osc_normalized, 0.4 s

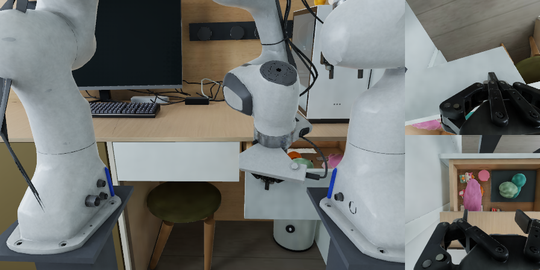R 370 -380 202, -22 0 -97, 1 100 -1, 80. L 162 -130 -44, 38 -4 -92, 29 95 8, 0. Camera -525 -8 348, 94 7 -34, 6 -100 -3

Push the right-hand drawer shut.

[0.000, 0.000, 0.000, 0.000, 0.000, 0.000, -0.82, 0.002, 0.003, -0.004, -0.005, -0.001, -0.008, 1.00]
